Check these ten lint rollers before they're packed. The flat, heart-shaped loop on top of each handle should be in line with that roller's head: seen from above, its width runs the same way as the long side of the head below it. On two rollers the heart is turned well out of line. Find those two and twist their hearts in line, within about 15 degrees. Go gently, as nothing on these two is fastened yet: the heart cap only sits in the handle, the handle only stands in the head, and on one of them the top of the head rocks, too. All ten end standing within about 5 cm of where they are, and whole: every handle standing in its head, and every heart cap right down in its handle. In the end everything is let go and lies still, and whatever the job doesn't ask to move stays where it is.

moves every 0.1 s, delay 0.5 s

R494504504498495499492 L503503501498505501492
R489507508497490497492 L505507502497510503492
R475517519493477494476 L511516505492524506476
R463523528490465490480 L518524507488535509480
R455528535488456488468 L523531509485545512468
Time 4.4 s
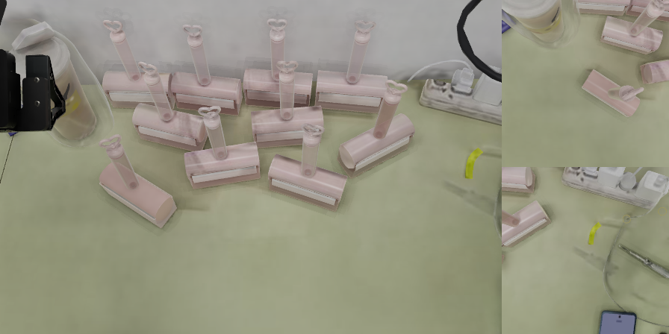C563 R570601317502590544600501494098 L432599323500590544600501500098

R453528537489452486477 L525533508484550513478
R454527536489451486474 L523531506484552514475
R455526534489450486485 L522530505484553514485
R461523528489455487492 L518525504486548513492
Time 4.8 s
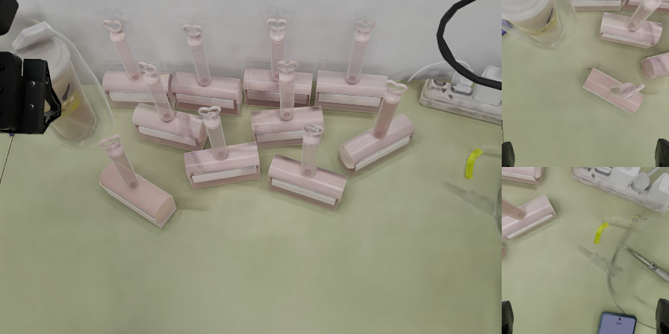C563 R565604320499592539600498507077 L433601324501591540599504488076

R467521521490459488500 L515521503488543511500
R478514510491469491500 L510513500491532508500
R487508503493477493500 L507508498494523506500
R495503497495486495500 L504503496496514504500
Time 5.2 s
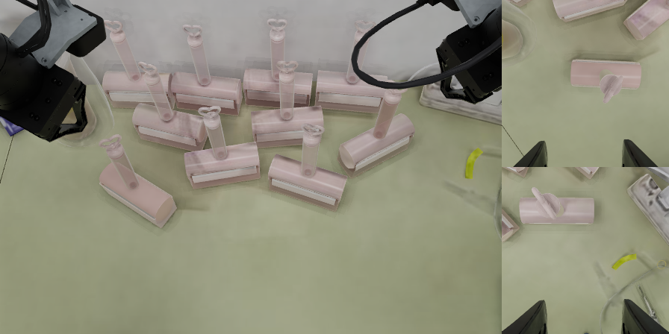C563 R550615334494597524584492553040 L442613328505597522582509443040

R499501494496492497500 L502500495497509502500
R500500494496495498500 L501500495497505501500
R499500495497497498500 L502500495497503500500
R499501495497497499500 L502500495497502500500
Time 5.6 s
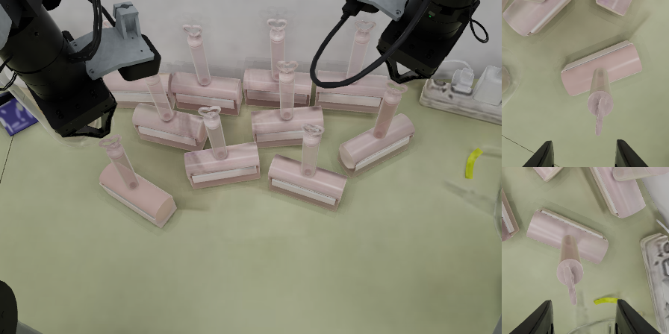C563 R539622344496599515558490581036 L447620330502599511553508415036

R499502495497498499500 L502500495497502500500
R499502496497498499500 L502500496497502500500
R499502498 L502500498
R499501499
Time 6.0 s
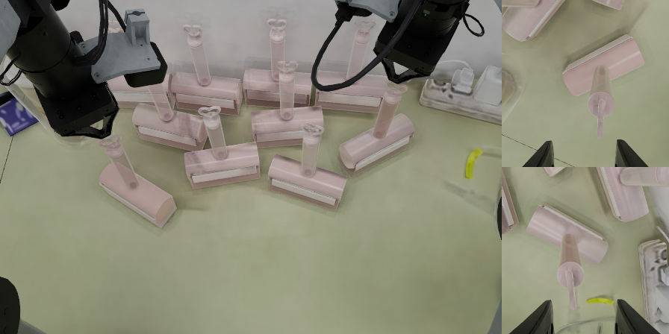C563 R538622344498599513551490585036 L448620330500599510545509411036

hold
hold
hold
hold
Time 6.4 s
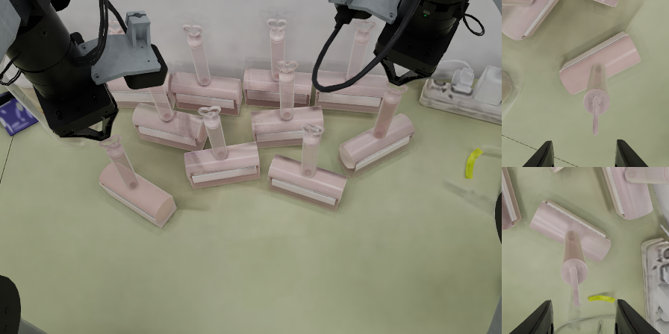C563 R538622343498599511550492586036 L448620329500600508544508411036

hold
R500505499499499499500 L501507499498500501500
R501510498497499498500 L502513498495500502500
R501511498496499498500 L502514498495500502500
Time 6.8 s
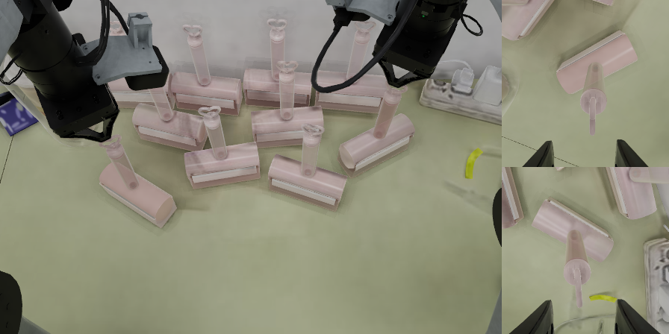C563 R538622343499600510549492587036 L448621329500600507543507410036

R501515497495499497493 L500517497494499502493
R501517497494499497493 L498517496494498502493
R501516496494498497500 L498516496495498503500
R502515495494499498500 L498515497495498503500
R502515495494499498500 L499515497495498503500
R502514495494499498492 L498514498495497502492
R502515495494499497492 L497515497495497502492
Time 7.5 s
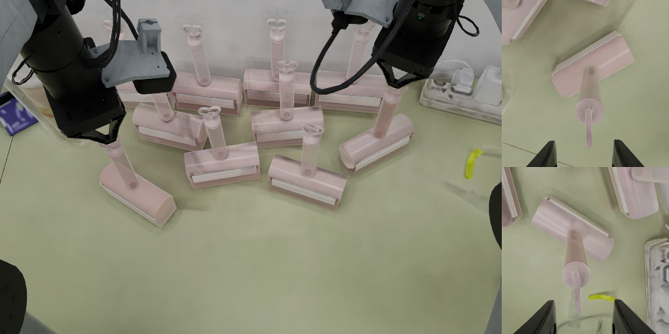C563 R538624343500600508548493587032 L449623329499600503542503409031

R502513494494499498481 L497512497496497502481
R502510494495499498484 L497509497498497502485
R502507494496499499492 L498507498499498502494
R502506494497500499500 L498506497499498501500
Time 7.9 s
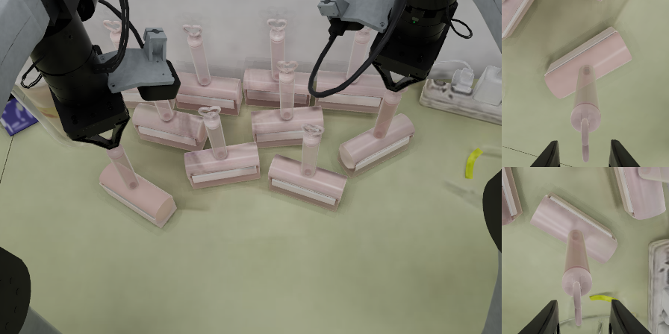C563 R538627343502600505547495588028 L449626329497600499541500409028

R502506495497500499500 L498505497
R502506495497500499500 L498505497
R501504496 L498503498
R501503497498495500500 L498501499500504501500
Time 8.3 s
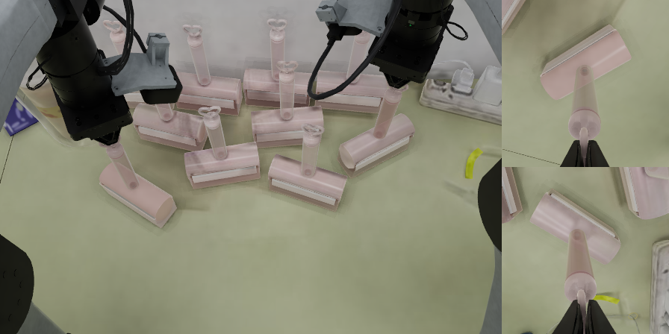C563 R538629343503600503546496589005 L449628328496600497541499409005

R500502498498489500500 L499499500500510500500
R500501499499475500500 L499499500499526499500
R500501499498462500500 L500499499498540498500
R500501500498452500500 L500499499498551497500
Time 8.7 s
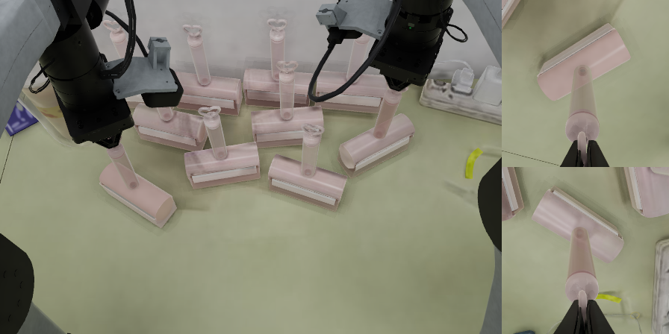C563 R539629342504600501546497589004 L449630328496600495542498409005

R500500500498446500500 L500499499497558497500
R500500500498444500500 L500499499497560497500
R500500500498443500500 L500499499497561497500
R500500500498453500500 L500499499497551497500
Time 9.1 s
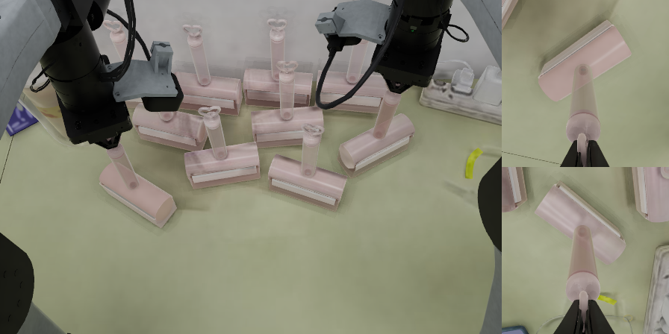C563 R539630342504600500534499594004 L449630328495600495532497405005

R500500500499463500500 L500499499498541498500
R500500500499477500500 L500499499498527498500
R500500500500487500500 L500499499499516499500
R500500500500493500500 L500499498499509499500
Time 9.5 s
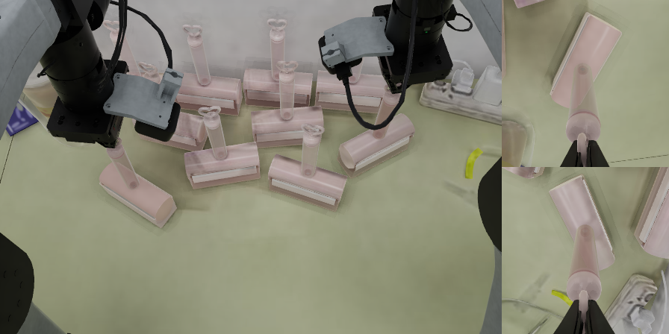C563 R539630342503600500485501599004 L449630327495600495482495402005

R500500500500497500500 L500499498499506499500
L500499498499505499500
L500499498499504499500
L500499498
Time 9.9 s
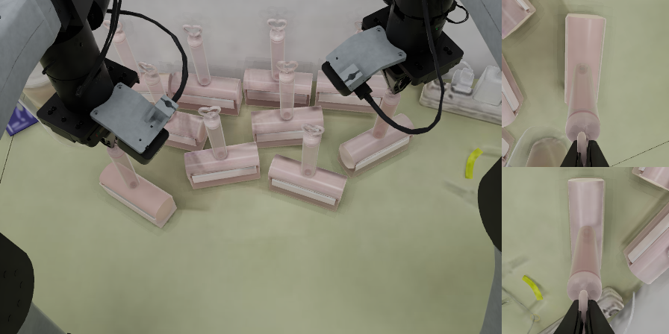C563 R539630342503600500452502588004 L448630327496600495449494414005

L500499498
L501499498
L501499498
L501499498
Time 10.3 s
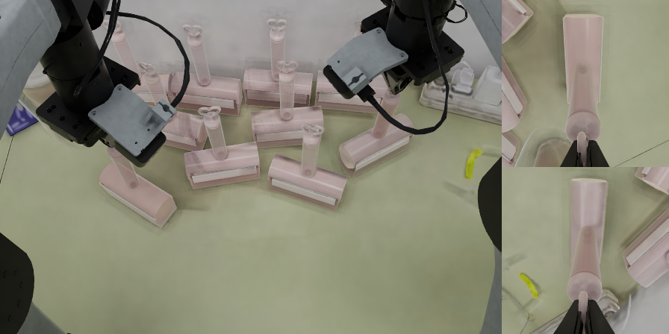C563 R539630342503600499449502586004 L448630327496600495444494417005

L501499498
hold
hold
hold
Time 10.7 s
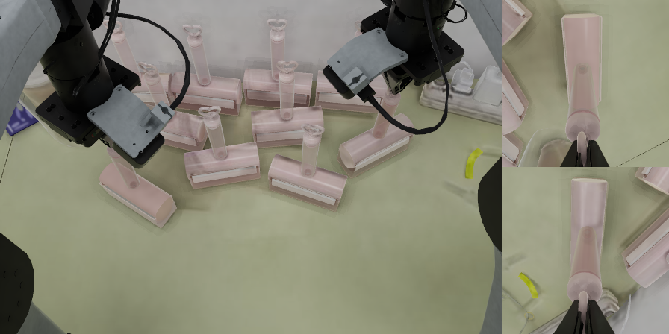C563 R539630342503600499449502586004 L448630327496600495442494419005

hold
hold
R500499500500500500517 L500499501501499500516
R500499500500500500517 L500499501501499500516
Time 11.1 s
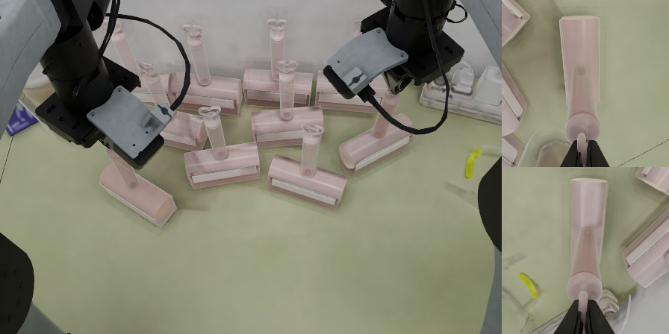C563 R539630342503600500449502586004 L448630326496600494442493419005

R500499500500500500510 L500499501501499500509
hold
hold
hold
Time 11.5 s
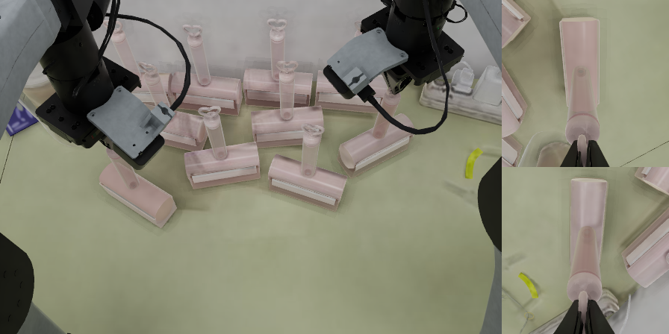C563 R539630342503600500449502586008 L449630326496600494442493419009

R499493500502500501515 L500493501503500500515
R499487500504500501515 L500486501506500500515
R499470498510500501540 L501470500512500499540
R499454496516500502538 L501456498518500498538
R499441488521500503540 L500448489522500497540
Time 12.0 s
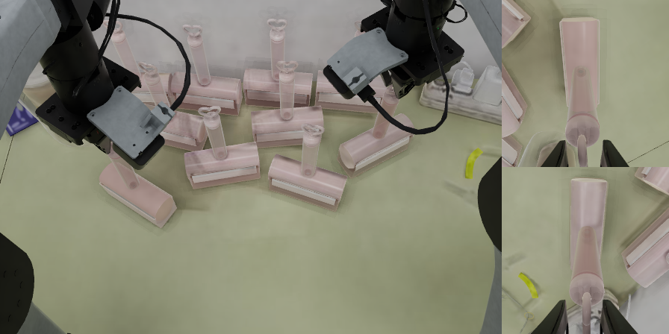C563 R539630342503600500449502586021 L449630326496600494442493419021

R500436481524500503529 L500449481523500497528
R501452479520501502517 L500463479518501497516
R502470481515501502505 L500479481512501498500
R501488492508502501500 L500497491504501499500
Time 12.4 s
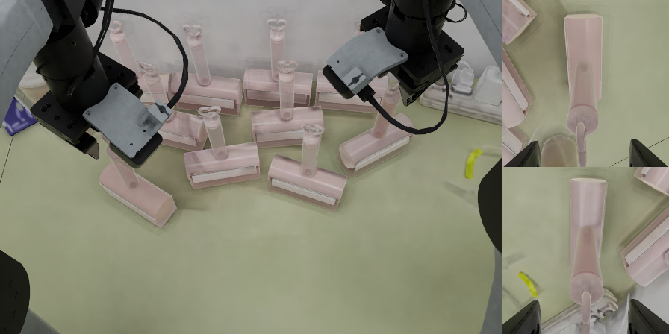C563 R539629342503600502448500585060 L449625326497600501443499418061

R501497501505502501500 L500506500
R500498506504502501500 L500508505
R500499504503502501500 L501507505
R500498503503502501500 L501507505
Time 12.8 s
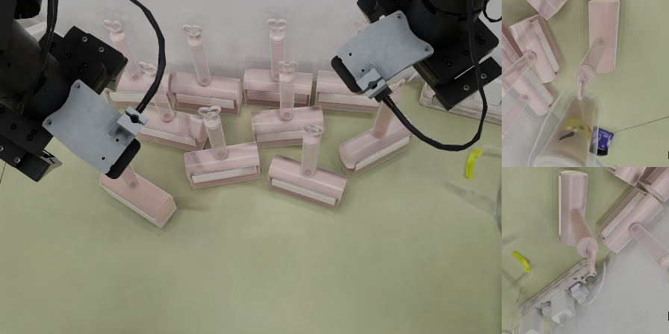C563 R538610334501597524446480582097 L448607318501596528443523421097

R500498503502502501500 L501507506
R500498502 L500506506
R500497501 L500503505
R500498501 L500501503
